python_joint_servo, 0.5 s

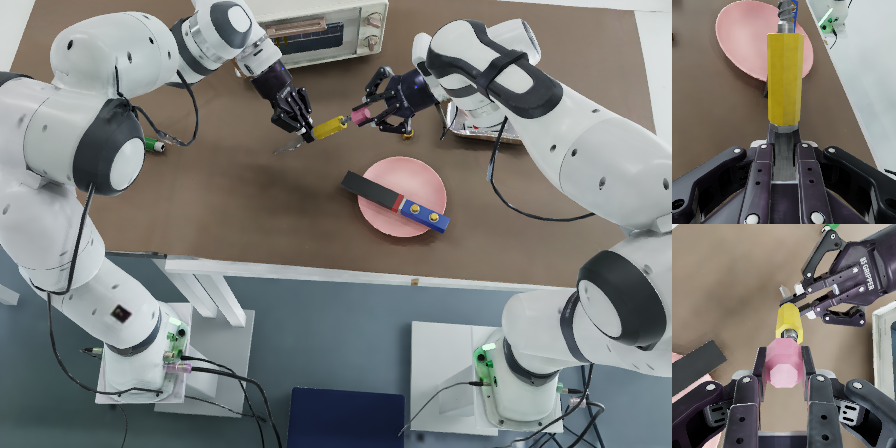R joints 2 -16 26 -138 68 127 -138, 392 -29 199, -4 74 -67, 83 41 39, 28. L joints -35 7 10 -121 -49 102 101, 392 77 117, -49 -59 -65, -87 28 40, 17. Camera -223 -1 1111, 38 1 -92, 7 -100 2
right.servo_j([0.040, -0.281, 0.449, -2.404, 1.178, 2.212, -2.411])
right.gripper.move(0.028)
left.servo_j([-0.602, 0.129, 0.177, -2.115, -0.855, 1.782, 1.759])
left.gripper.move(0.017)

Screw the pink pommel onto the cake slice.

right.servo_j([0.039, -0.269, 0.462, -2.403, 1.223, 2.233, -2.453])
right.gripper.move(0.000)
left.servo_j([-0.602, 0.124, 0.177, -2.122, -0.855, 1.782, 1.759])
left.gripper.move(0.000)
